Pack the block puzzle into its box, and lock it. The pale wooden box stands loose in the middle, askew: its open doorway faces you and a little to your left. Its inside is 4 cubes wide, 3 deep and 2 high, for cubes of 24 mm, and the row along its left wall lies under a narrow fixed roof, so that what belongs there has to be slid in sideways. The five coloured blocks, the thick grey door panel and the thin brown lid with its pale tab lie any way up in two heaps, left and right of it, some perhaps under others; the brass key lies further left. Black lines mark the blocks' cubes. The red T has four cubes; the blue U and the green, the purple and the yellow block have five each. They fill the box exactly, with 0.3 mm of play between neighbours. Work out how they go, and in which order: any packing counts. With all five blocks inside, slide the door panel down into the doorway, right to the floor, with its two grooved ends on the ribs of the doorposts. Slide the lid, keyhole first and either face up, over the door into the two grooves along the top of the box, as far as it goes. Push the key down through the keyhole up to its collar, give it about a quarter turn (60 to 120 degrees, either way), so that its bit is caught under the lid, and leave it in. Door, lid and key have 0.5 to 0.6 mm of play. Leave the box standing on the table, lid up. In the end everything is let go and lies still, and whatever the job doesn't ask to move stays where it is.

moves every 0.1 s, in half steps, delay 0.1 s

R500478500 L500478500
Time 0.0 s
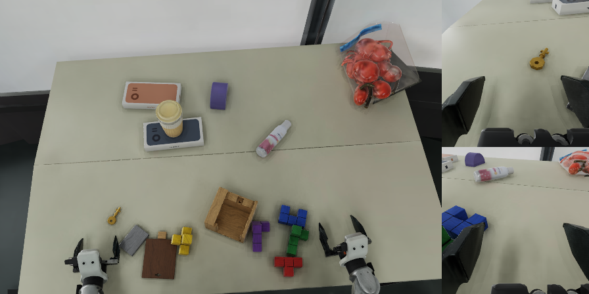C565 R572749317477518596597497524082e560733233 L417755307491531595599508507081e442734223

R500456500 L500454500
R483438491492496497500 L508422500497504500500
R469432486484494496500 L517406497494506500500
R448448479475488494500 L547428496487518499500
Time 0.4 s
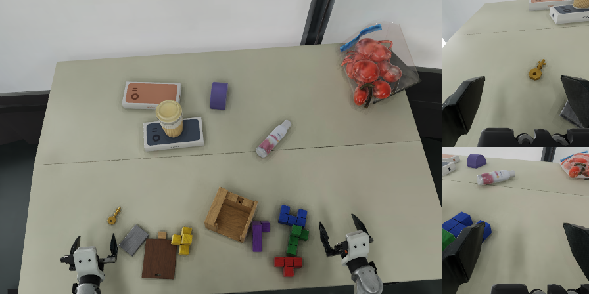C565 R568741316475526593596495527082e563730230 L419741307494533594600509503081e438730222

R436462476469486494500 L569458493480526497500
R456480481476492496500 L551486495486520497500
R456484479475492494500 L552490493484520499500
R453484476470490493500 L561488493482524498500
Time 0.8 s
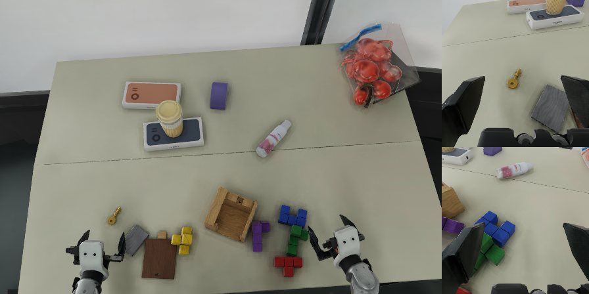C565 R560737312471540587594496533082e567726229 L428737307506540591599507490081e433727222

R463486480477492494500 L550490493483520500500
R466490480479494496479 L544492493484518499500
R470490481480496497479 L542492495486516497500
R468486481480492494488 L544490496486518500500
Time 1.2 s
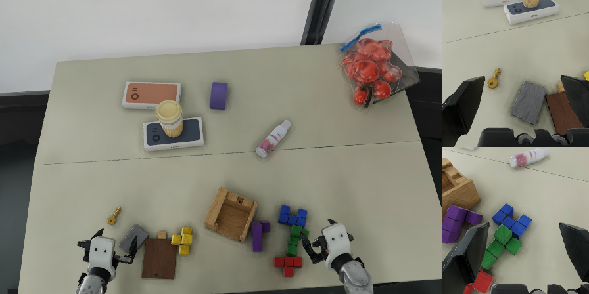C565 R553734309467553579592497540062e570724232 L438735306519549585597505476081e430724225

R479494484484496496500 L530496496490512499500
R493500490490500499500 L521496496492510500478
R501500496 L518496499492508500478e484484513
R506498500e510486493 L518494499493508501488e483482514
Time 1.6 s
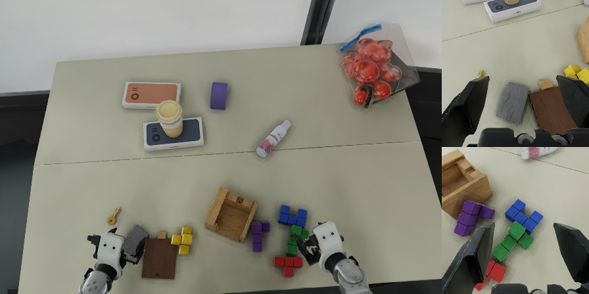C565 R550734307467559574591499542061e571722236 L444734305526553580594503467061e427723228

R506496503e510484490 L516496499493506499500
R504496504 L513498499494504497500
R501498504 L511496500494504500500
L511496500496504501500
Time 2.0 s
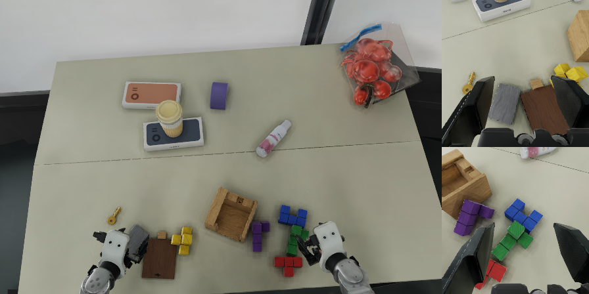C565 R550734307467558574591499542061e572721235 L447733305530556577593501463060e425721230

L510496501496504501500
Le492488503
Re506490492 Le493488499
Re504490493 L494500503
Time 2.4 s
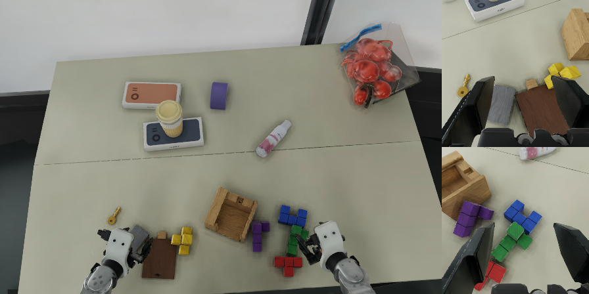C565 R550734307467558574591499541061e572721235 L449733304532558575592501460060e424720232

L493498504
L492500503
L492500503
L493500501
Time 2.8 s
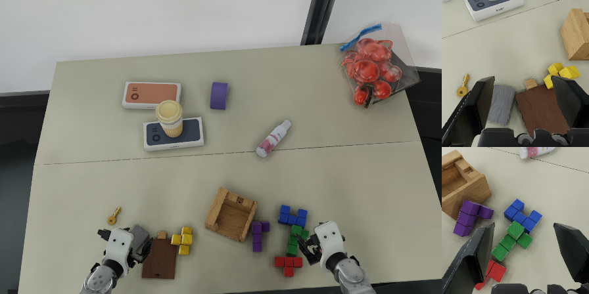C565 R550734307467559574591499541061e573720235 L449733305532557575592500460060e424719232

L494500500
hold
hold
hold
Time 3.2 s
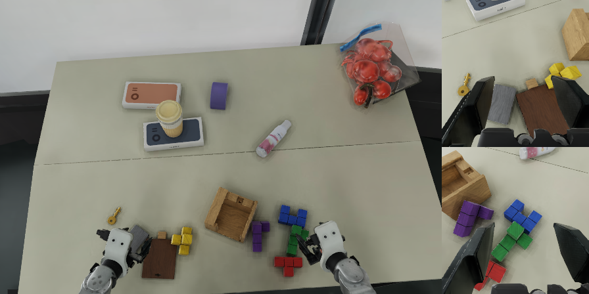C565 R550734307467558574591499541061e573720234 L449733305532557575592500461060e424719231

hold
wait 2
R493500479506508500477
R485500459510516501477
R479508442517524503488
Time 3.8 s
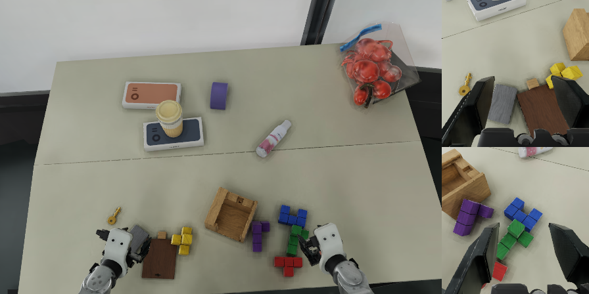C565 R548735302471556577594500535039e569721226 L448733305531558576592501461060e424719231

R479516439520528500500e440510379
R485512453520522497500e467466387
R479512462523520497500
R473520462524520502500
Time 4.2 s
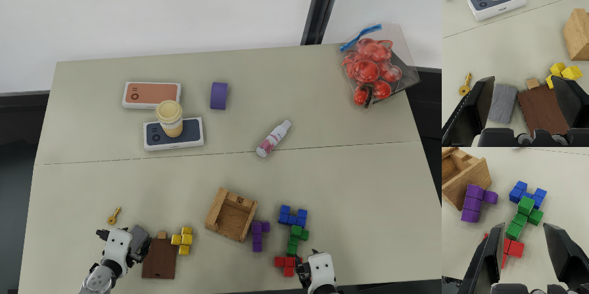C565 R547742292485551585598498519039e560719209 L448733305531558576592501461060e424719231

R471524459523520503500
R469526463524518502500e420490442
R473538462520516500500
R472540463514512500500
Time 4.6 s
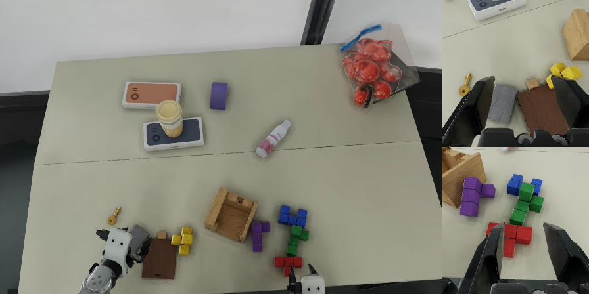C565 R545747286496542591600497505039e552715200 L448733305531558576592501461060e424719231

R473532470511506500500
R476526476508504503500
R480522480506504503500
R483518483506504503500
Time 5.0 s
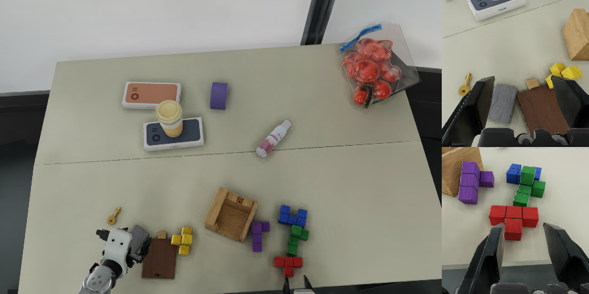C565 R543753281501536593600497500039e544715196 L448733305531558576592501461060e424719231

R485516487
R486514489503504503500
R486512489
R486510489503504503500
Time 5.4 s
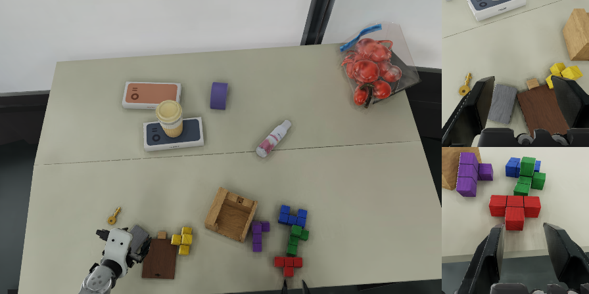C565 R542756280503535594600497498039e542715196 L448733305531558576592501461060e424719231

R486510489
R487506493
R487502496
R487498499
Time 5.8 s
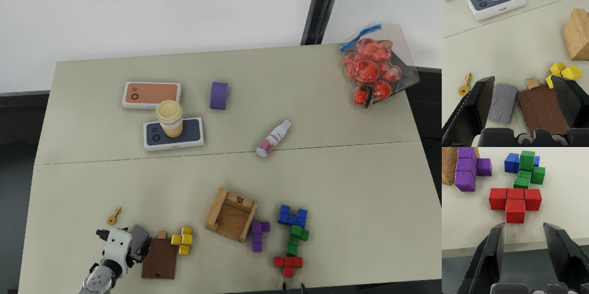C565 R542758278504535594600496497039e541716196 L448733305531558576592501461060e424719231

R489496500
R489496500
R489496500
R489496500
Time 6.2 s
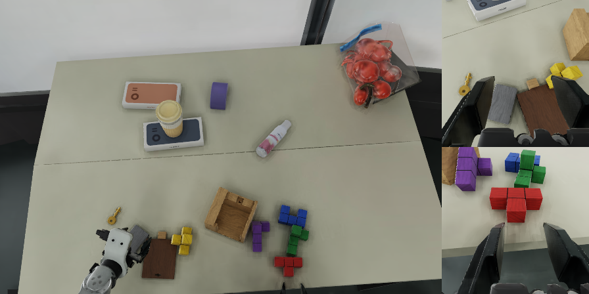C565 R541757279504534594600497497039e541716196 L448733305531558576592501461060e424719231

R493498499
hold
hold
hold
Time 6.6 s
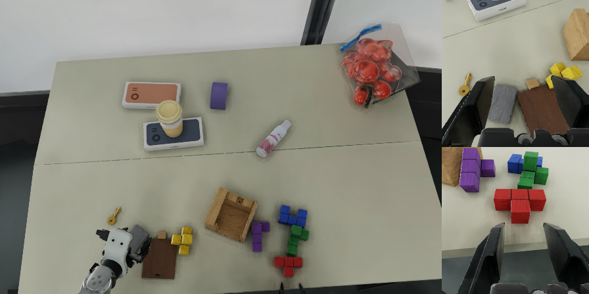C565 R541757279504534594600498497039e540717197 L448733305531558576592501461060e424719231

hold
R500506514
R500510525
R500512523
R503514517
R503512517
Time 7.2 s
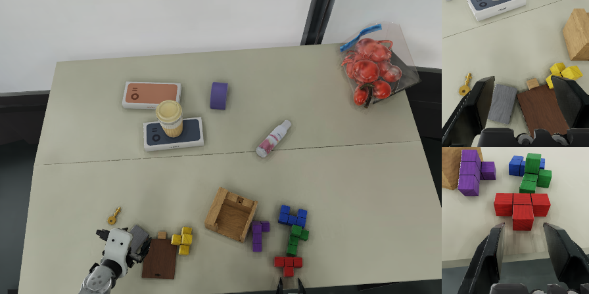C565 R540758282503534594600498497039e541719198 L448733305531558576592501461060e424719231

R501510518
R501510516
R501510516
R503510517
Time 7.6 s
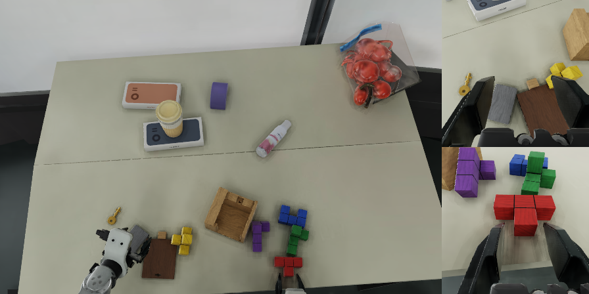C565 R540760285503534594600498498039e541722200 L448733305531558576592501461060e424719231

R503508517
R503506511500502500471
R504504504500504500471
R504504501500502500484
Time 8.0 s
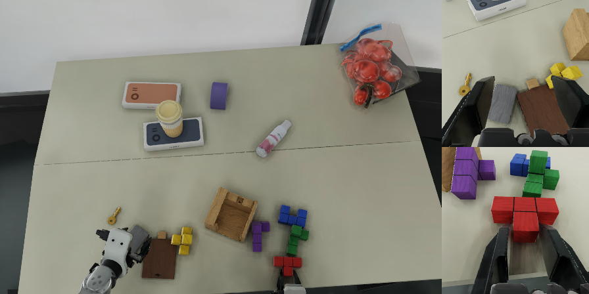C565 R540760287504534594600498497024e541723202 L448733305531558576592501461060e424719231

R503504503500502500487
R503502503500500500487
R501502501499500501487
hold
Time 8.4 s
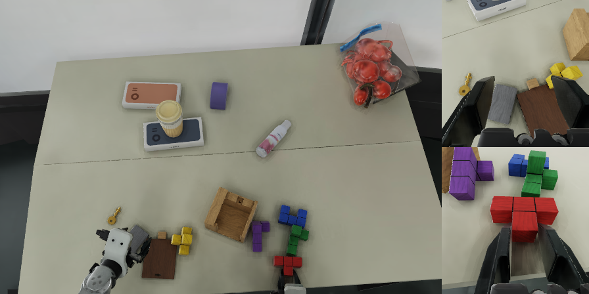C565 R540760287504534594600498496024e541723202 L448733305531558576592501461060e424719231

hold
hold
hold
R501482499
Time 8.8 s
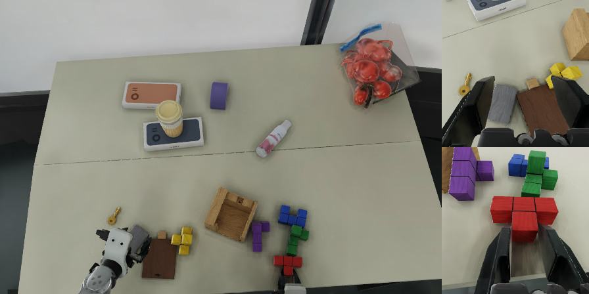C565 R540760287504534594600498496024e541723201 L448733305531558576592501461060e424719231

R501460499
R513428499501496499490
R525404503506490500490
R548418503504480501490
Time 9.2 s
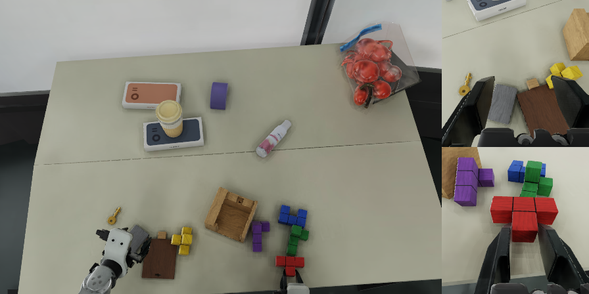C565 R542752286501536593600497500024e545719199 L448733305531558576592501461060e424719231

R562436503504474501490
R561456502504478501490
R568470500506478500490
R579482500506474500490
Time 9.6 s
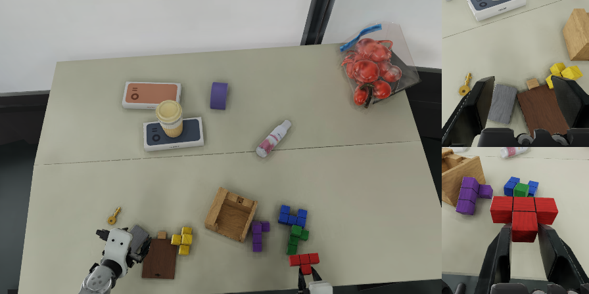C565 R551745286485537592599499516024e554713200 L448733305531558576592501461060e424719231

R571488500504480499490
R562506500506484497490
R551522500506486497490
R551530500506486497490
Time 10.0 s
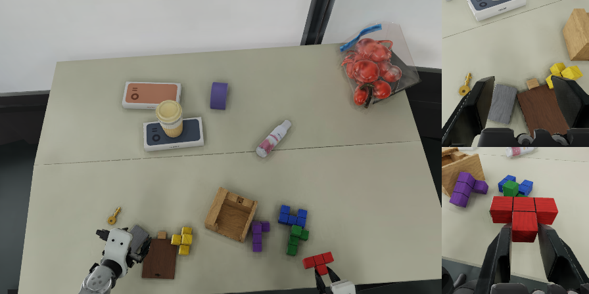C565 R561748286471535589595501530024e560714204 L448733305531558576592501461060e424719231

R541528496503490494490
R525526497501494496490
R516524499
R510520501
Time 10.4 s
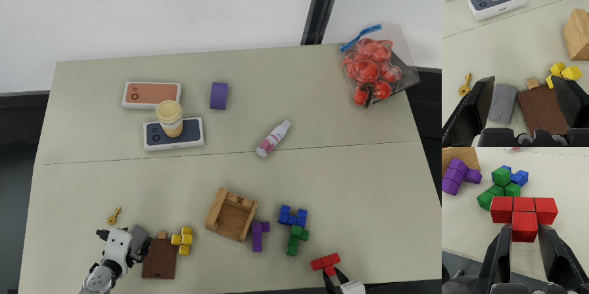C565 R565753286468535588594501534024e561717207 L448733305531558576592501461060e424719231

R508516500
R508512500
R508510500504500496490
R507510501
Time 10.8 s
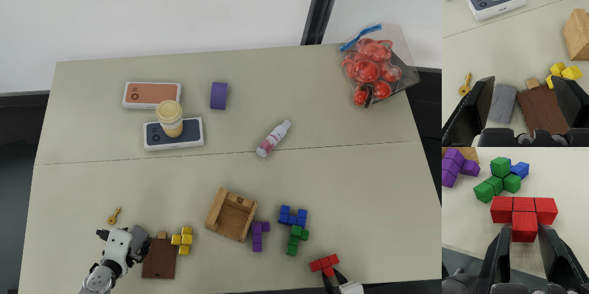C565 R565756285468535588594501534024e561719208 L448733305531558576592501461060e424719231

R507510501
R507504501
R507498501
R507494501
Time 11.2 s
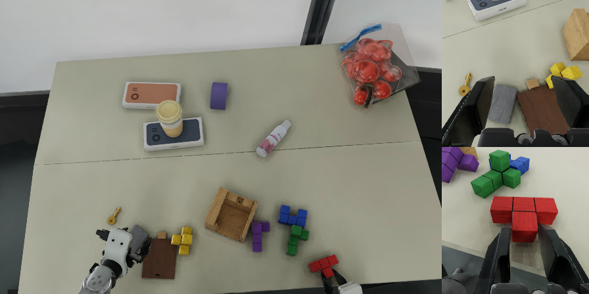C565 R565758285468535588594501534024e560721209 L448733305531558576592501461060e424719231

R506492503
R507492501
R506492503
R506494503
R507496501
R506496500
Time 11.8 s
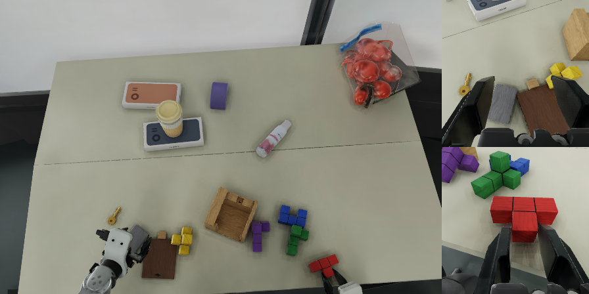C565 R565758285468534588594499535024e560721209 L448733305531558576592501461060e424719231

hold
hold
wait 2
R500504500501498499490
R501508499501496499490
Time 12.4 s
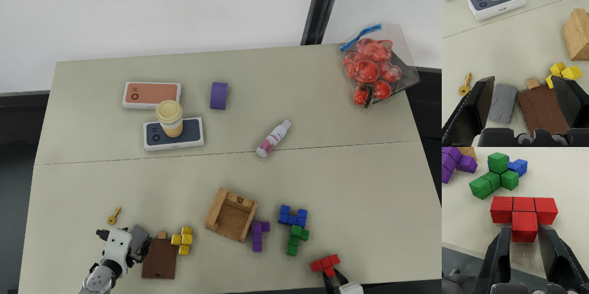C565 R566758286468534588594498535024e560721210 L448733305531558576592501461060e424719231

R501512499
R500514497
R499514499
R496516499
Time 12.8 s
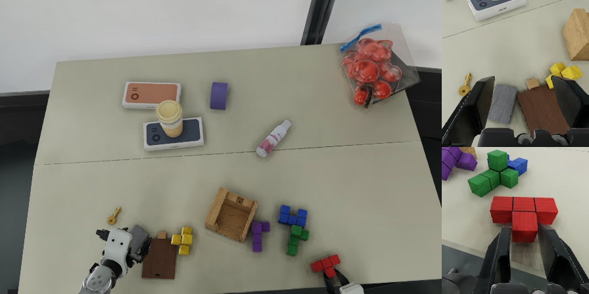C565 R566759285468534588593497535024e560722210 L448733305531558576592501461060e424719231

R496512499
R496508499
R497506500
R497504500
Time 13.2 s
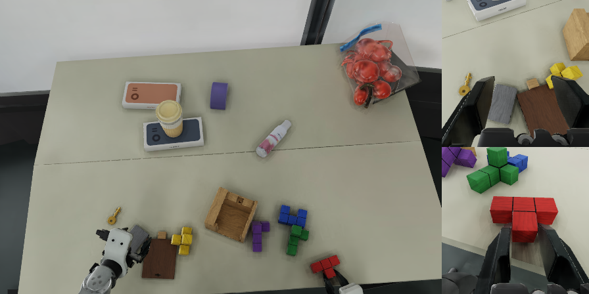C565 R566760285468534588593497535024e560722211 L448733305531557576592501461060e424719231

R496504501
R497502500
hold
hold
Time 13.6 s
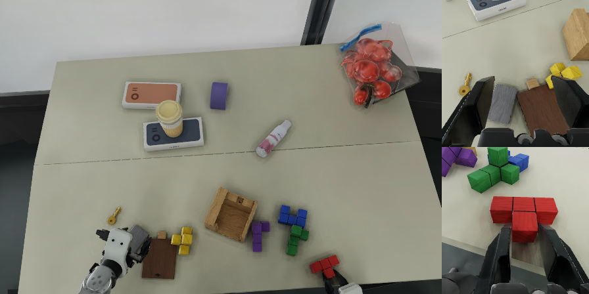C565 R566760285467534588593497536024e560723211 L448733305531557576592501461060e424719231

hold
R500502500500500500514
R500502500500500500514
R500500500499500499510
hold
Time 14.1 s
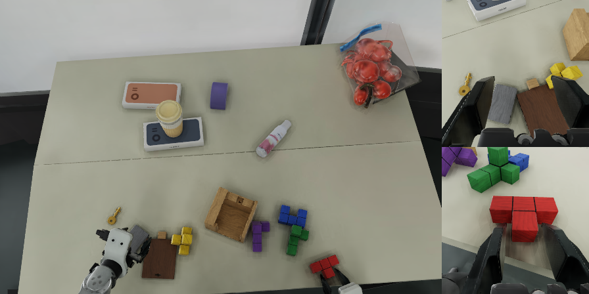C565 R566760285467534588593497536036e560723211 L448733305531557576592501461060e424719231

hold
hold
hold
R507488482
R514476466
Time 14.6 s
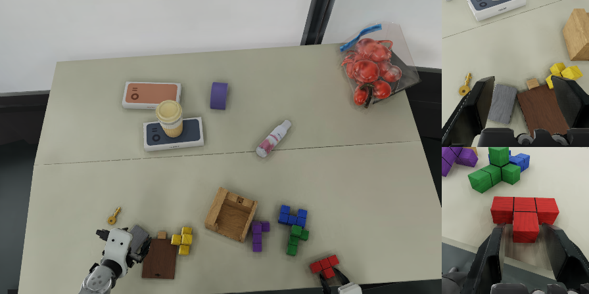C565 R566761284467535588593497536036e560721209 L448733305531557576592501461060e424719231

R519458456496500499500
R523446458492502494500
R513458479480502491500
R506470503473504490500
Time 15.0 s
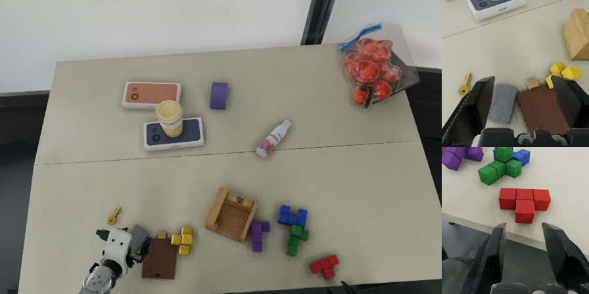C565 R568754276468546583593497537036e562711205 L448733305531557576592501461060e424719231

R500482517466504489500
R500486514463504488500
R499488513463506488500
R500488511465506487500
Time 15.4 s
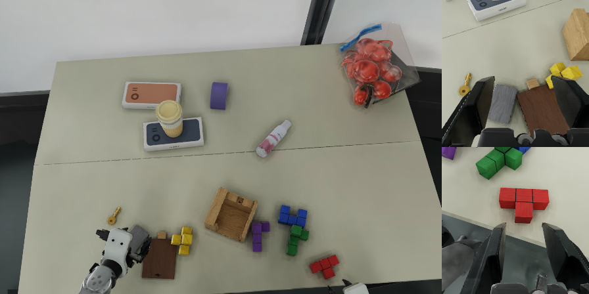C565 R568752278472564572593498538036e568702206 L448733305531557576592501461060e424719231

R501488510465506487500
R503488511465506487500
R503488508462508487500
R503488508462508487500
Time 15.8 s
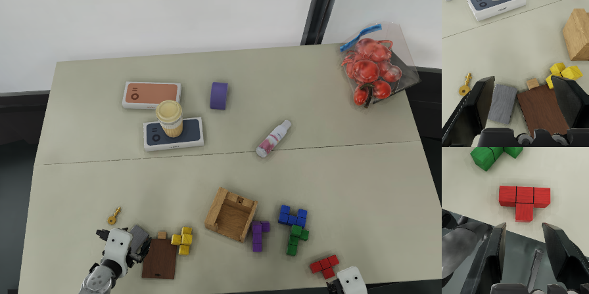C565 R567751279480581555593498538036e573694213 L448733305531557576592501461060e424719231

R504490504476508493500
R506494503492506497500
R507494504
R507494504
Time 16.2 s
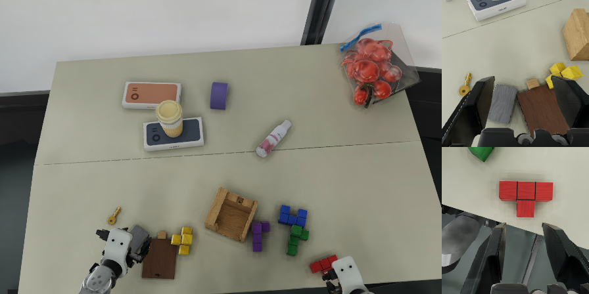C565 R567751279483588545593499536036e576691218 L448733305531557576592501461060e424719231

R507494504
R507494507
R506496506
R506498503
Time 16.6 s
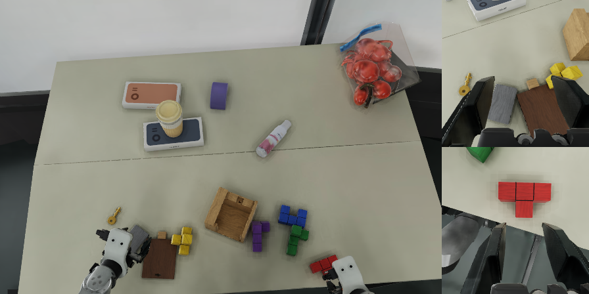C565 R567750280484587546593499535036e576691218 L448733305531557576592501461060e424719231

hold
hold
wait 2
R499512510
R496524518501502501500
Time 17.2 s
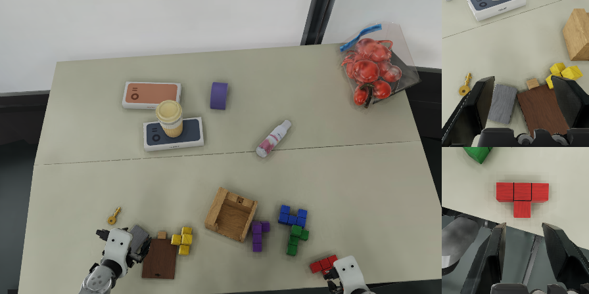C565 R567751281484587547594498535036e577692219 L448733305531557576592501461060e424719231

R496526513
R496528504
R494526503
R494524506
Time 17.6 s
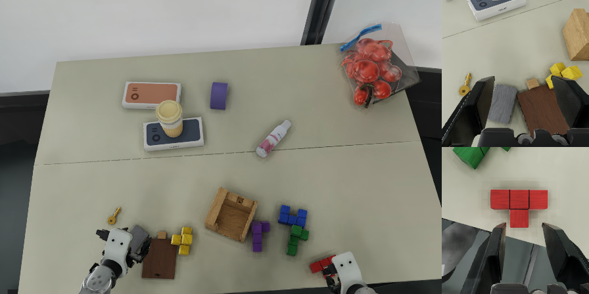C565 R567754284484586548594498534036e578693222 L448733305531557576592501461060e424719231

R494524503
R494522503
R494520503
R494520503
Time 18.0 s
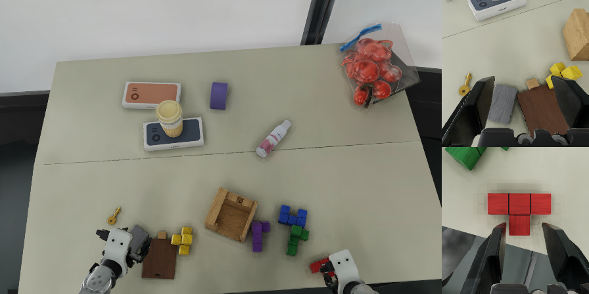C565 R567757285484586548594498534036e578694224 L448733305531557576592501461060e424719231

R494516500
R496510499496500501474
R496506496497500500474
R497504497497500500485
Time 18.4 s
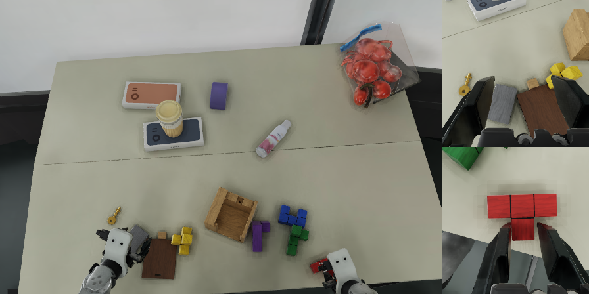C565 R567759286484587547594499534024e579694225 L448733305531557576592501461060e424719231

R497504497497500500487
R496504496497500500487
R499504496497498500487
R499504496
